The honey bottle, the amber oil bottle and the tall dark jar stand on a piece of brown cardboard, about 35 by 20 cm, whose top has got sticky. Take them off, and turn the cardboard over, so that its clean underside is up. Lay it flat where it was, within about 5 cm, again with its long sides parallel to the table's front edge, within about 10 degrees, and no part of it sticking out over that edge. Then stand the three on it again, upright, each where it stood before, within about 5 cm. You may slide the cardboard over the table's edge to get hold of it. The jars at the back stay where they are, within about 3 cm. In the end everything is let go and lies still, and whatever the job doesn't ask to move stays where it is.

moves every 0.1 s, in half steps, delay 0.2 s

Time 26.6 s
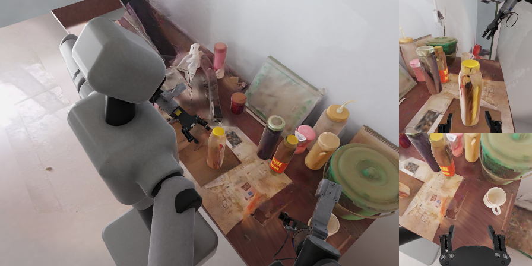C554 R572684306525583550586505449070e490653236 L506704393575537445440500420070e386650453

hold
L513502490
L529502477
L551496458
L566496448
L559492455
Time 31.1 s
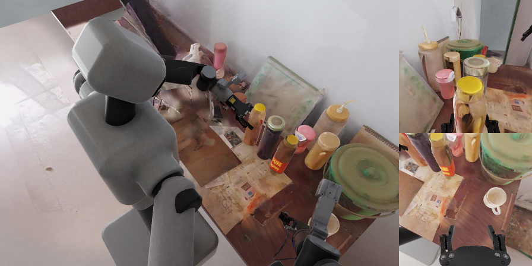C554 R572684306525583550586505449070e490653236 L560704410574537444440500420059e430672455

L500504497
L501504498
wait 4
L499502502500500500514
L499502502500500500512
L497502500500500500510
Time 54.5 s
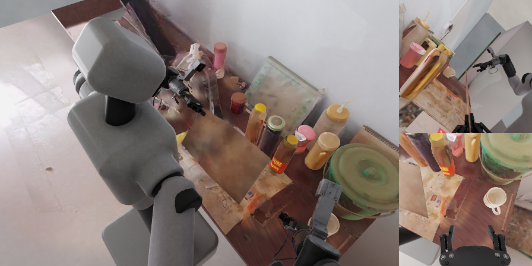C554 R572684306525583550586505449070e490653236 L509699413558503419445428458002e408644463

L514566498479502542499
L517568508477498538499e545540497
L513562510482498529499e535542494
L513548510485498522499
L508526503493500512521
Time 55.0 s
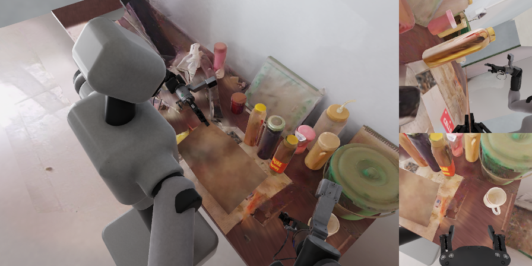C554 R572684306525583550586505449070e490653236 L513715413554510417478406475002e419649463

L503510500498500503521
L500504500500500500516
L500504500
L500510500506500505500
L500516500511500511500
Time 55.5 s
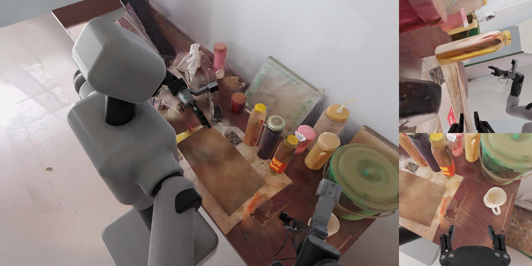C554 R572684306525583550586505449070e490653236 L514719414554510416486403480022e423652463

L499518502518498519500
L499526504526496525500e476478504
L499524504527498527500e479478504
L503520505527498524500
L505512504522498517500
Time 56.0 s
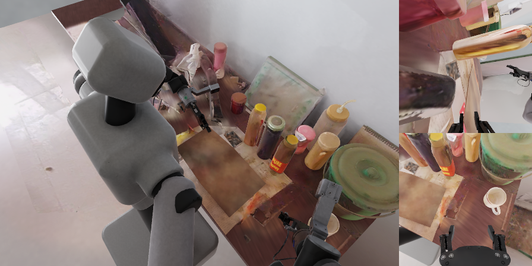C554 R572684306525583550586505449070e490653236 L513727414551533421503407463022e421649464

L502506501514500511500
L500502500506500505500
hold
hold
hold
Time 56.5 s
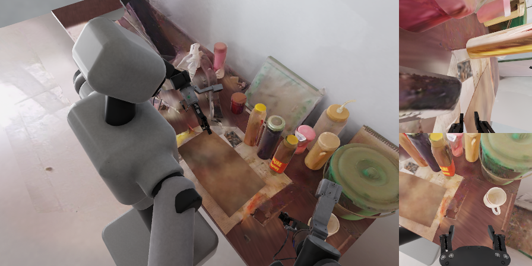C554 R572684306525583550586505449070e490653236 L514730414547550427515414451022e420645464

hold
L488498519
L476496534
L472488542504502498500
L473476537508504496500
L491440511521514483508
L505414484534524473508
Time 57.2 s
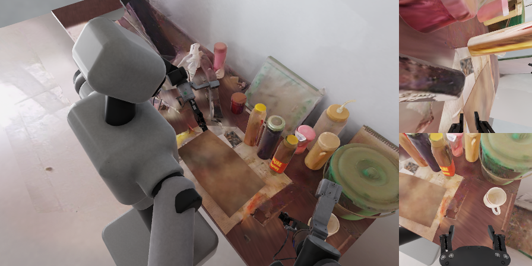C554 R572684306525583550586505449070e490653236 L509728420546551427513415449022e416643464

L531422448539530467505
L545448426540530465500
L551476400539534467500
L557492389538534468500
L557500382539534470500e590518502
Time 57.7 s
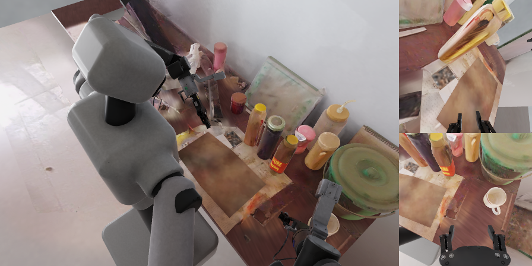C554 R572684306525583550586505449070e490653236 L514715411544563436481437425030e414637464

L557502382539534470500e601522495
L559502376536534470500
L559504376536534470500
L562508376531530474500
L565512378527524478500
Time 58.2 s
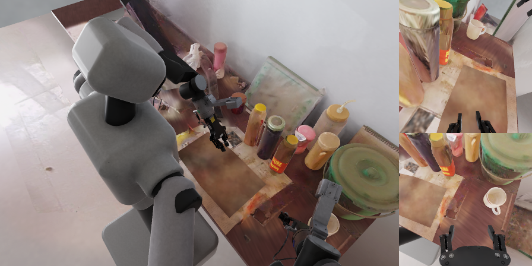C554 R572684306525583550586505449070e490653236 L531716384547572449446478419030e438640462

L569516384525522481500
L569516384525522481500
L571518390525520481500e602532410
L568520391522520482500e588536404
L551530416516514487500
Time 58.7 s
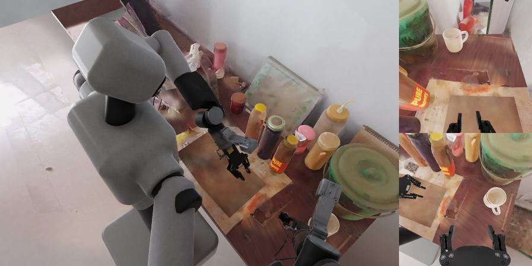C554 R572684306525583550586505449070e490653236 L548719356552574458429511431030e469643447

L533540442512510491500
L518550471508506496500
L508552481e503550477
L502544491e492552491
L497532495
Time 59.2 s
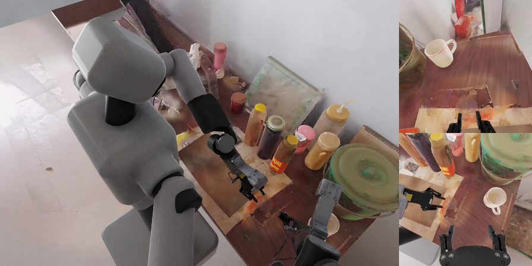C554 R572684306525583550586505449070e490653236 L559728341556574462424527441030e482650431

L500518497
L500516497
L500510497e493522499
L498506496e493518499
L498502499
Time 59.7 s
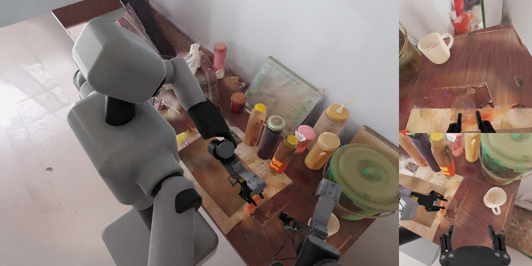C554 R572684306525583550586505449070e490653236 L559734340555574462424526441030e481657429

hold
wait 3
L492502501
L482502501
L470502502
L467502507e477522520
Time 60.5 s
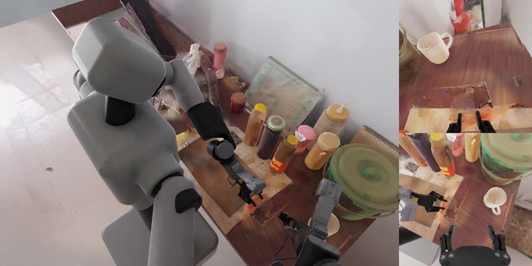C554 R572684306525583550586505449070e490653236 L558734340555574462424526440030e480659430

L469504516e472522526
L472502519
L475502526
L476502527
L476502530
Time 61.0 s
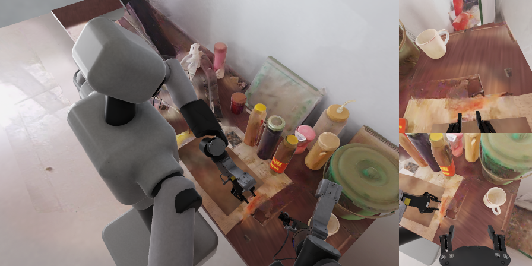C554 R572684306525583550586505449070e490653236 L551734344555574461424526440030e475662435

L476504530
L476504530e472504526
L475504531e470504525
L475504529
L475504529
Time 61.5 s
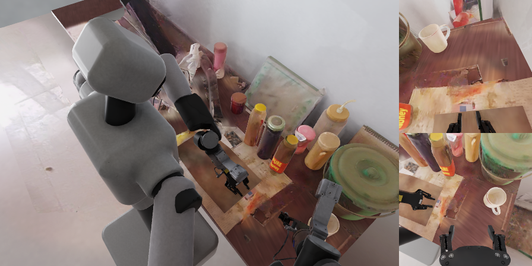C554 R572684306525583550586505449070e490653236 L546734350556574462424526441030e469661441

L475504529
L475504529
L475504529
L475504531
L475506531
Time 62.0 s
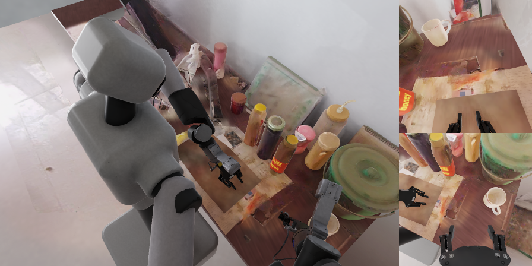C554 R572684306525583550586505449070e490653236 L540734357555574461424526440030e463660447

L476506530
L475504529
L474504530
L474506530
L476506530
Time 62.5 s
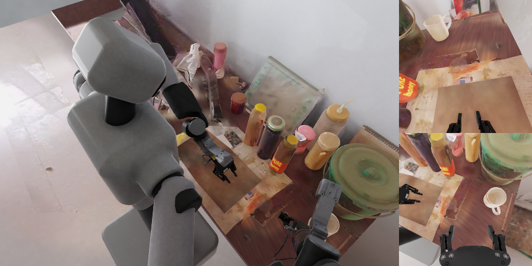C554 R572684306525583550586505449070e490653236 L535734364556574461424526440030e457657452

L485506519
L493504509
L495504503
L496506502
L496506502
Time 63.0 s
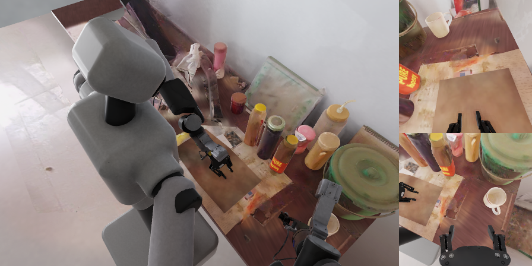C554 R572684306525583550586505449070e490653236 L532734368556574461424526440030e454655454

L496504502
L496504502
L496504502
L497504500
L497504500
L499504502
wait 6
L503482492503498510500
L508462486504498518500
L537462443504500524500
L570468405506498528500
L582476384508500529500
L582482384506500531500
L563500410504498521500
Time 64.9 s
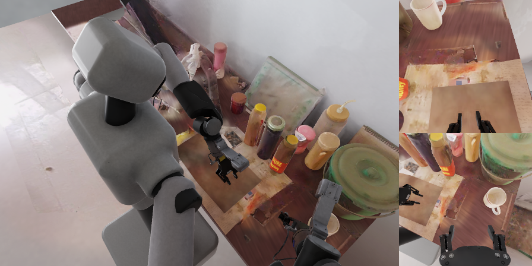C554 R572684306525583550586505449070e490653236 L537731358535588468421510440030e469654444

L550512437501498511500
L524522470499498507500e523504455
L514520486
L506514492
L501508486
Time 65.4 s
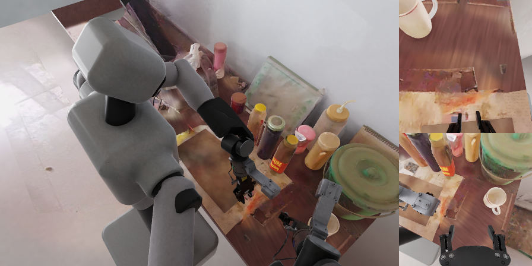C554 R572684306525583550586505449070e490653236 L548735343521594473421500439030e486654423

L501502488
L500500490
L500500500500500500500
L500500500
L500490500
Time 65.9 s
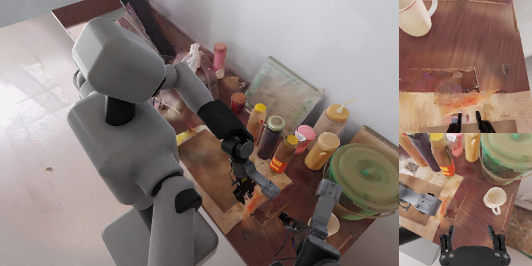C554 R572684306525583550586505449070e490653236 L548736343521594472421500439030e485656422

L501490498
L504490495
L507492495
L507492495
L507494495
L505496497
L498498503
L491496511e496480518
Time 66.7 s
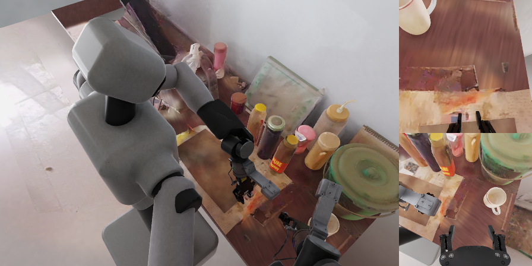C554 R572684306525583550586505449070e490653236 L548736343520594473421500439030e485656422

L490496515e497474520
L493498522
L491498521
L490500520
L487500520
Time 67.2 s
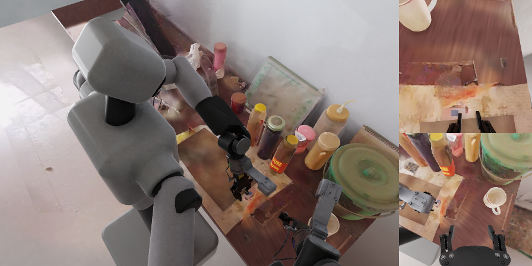C554 R572684306525583550586505449070e490653236 L545736346521594472421499439030e484653426

L487500520e492480519
L487500520e495476519
L489500524
L487500523
L487500520
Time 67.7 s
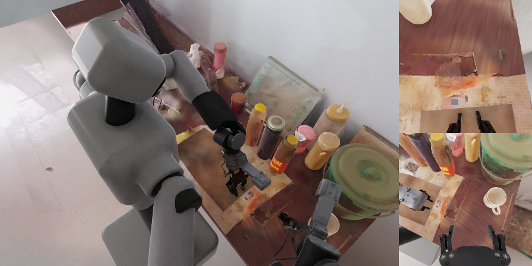C554 R572684306525583550586505449070e490653236 L542736351521594472421499439030e482650431

L487500520
L488500521
L488500521e491482518
L487500520e491480518
L487500523
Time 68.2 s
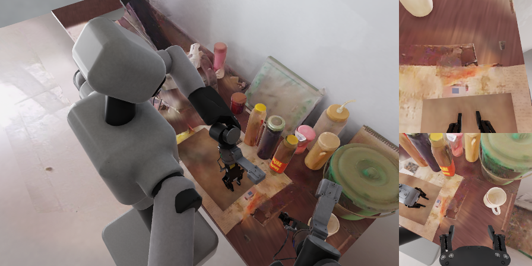C554 R572684306525583550586505449070e490653236 L538736356521594472421499439030e479649436

L485500522
L487500520
L487500520
L487500520
L487500520
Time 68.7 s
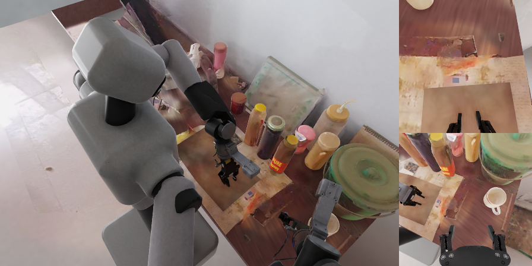C554 R572684306525583550586505449070e490653236 L535736361521594472421500439030e476646440

L487500520
L487500520e488482516
L487500520e489480514
L485500522
L492500514
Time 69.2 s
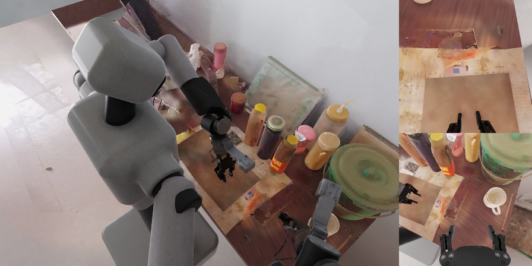C554 R572684306525583550586505449070e490653236 L531736365521594472421500439030e473644444

L499500504
hold
hold
L501490498504512495500
L502478497506522492500
L510466487511538486500
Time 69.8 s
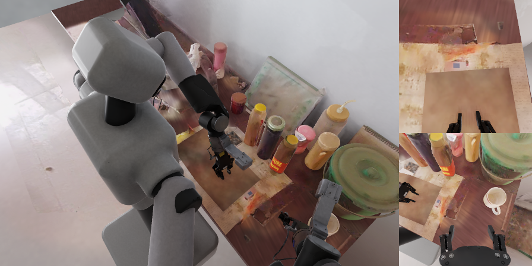C554 R572684306525583550586505449070e490653236 L530736368521594473420500440030e472641445

L516460480516550482500
L523470467518554481494
L531482458518558481494
L535490456519558482500
L537492456520558480500e534482448
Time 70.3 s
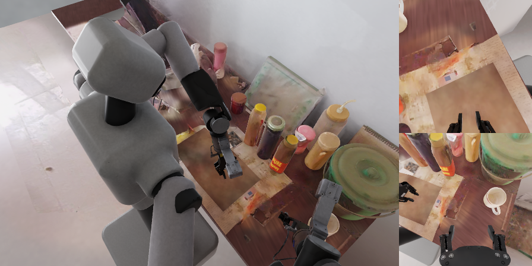C554 R572684306525583550586505449070e490653236 L533729364523594476404517477026e477629439

L536494454518558481500e529496454
L531496445514556483500
L534496448518556481500
L536494452519556482500e518552481
L532494444515554484500
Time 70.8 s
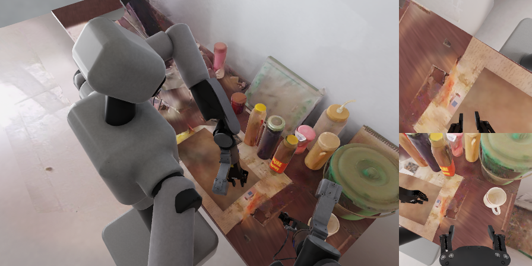C554 R572684306525583550586505449070e490653236 L542728353527594480411533532024e485625426

L528496438510552487500
L518500448506540492500
L512504459502526494500
L506512469500512497500
L500518477
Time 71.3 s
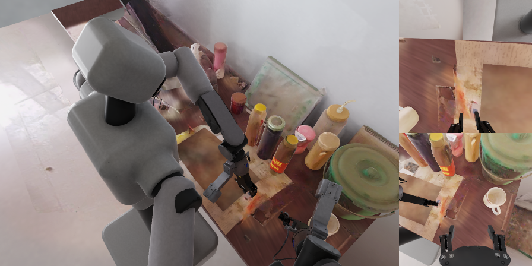C554 R572684306525583550586505449070e490653236 L550728344532593482440534572024e487644423

L496520482493500502500e495536493
L499516489
L501512493
L499510494
L498510493
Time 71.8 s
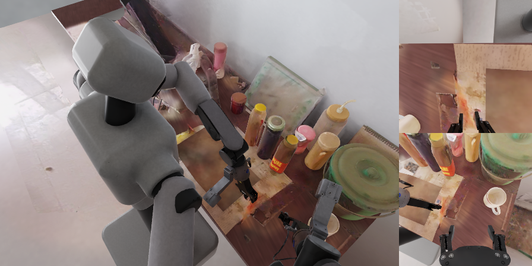C554 R572684306525583550586505449070e490653236 L550732341532593480442536573024e486655422

L498508493
L501504493
L501500493e498512496
L499496492
L501496493
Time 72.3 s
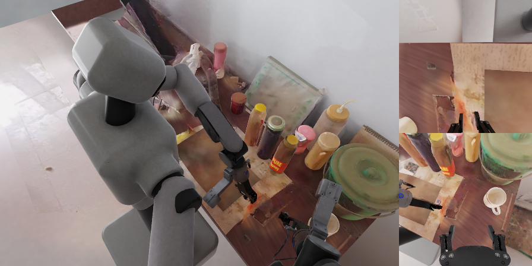C554 R572684306525583550586505449070e490653236 L550735342532593480442535573024e485657422

L499496494
L499496494
L501498496
hold
hold
hold
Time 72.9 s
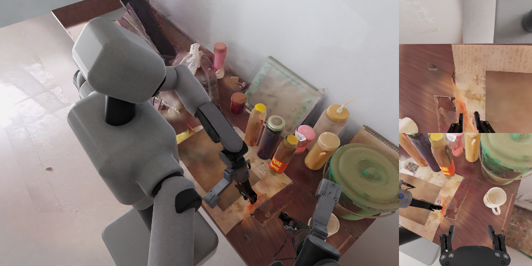C554 R572684306525583550586505449070e490653236 L550735341531593480442536573024e485658422

L495500506503500502500
L489500514506502505500
L486498517506502505500
L485498519506500505500
L486500524505500507500
L486502524505500507500
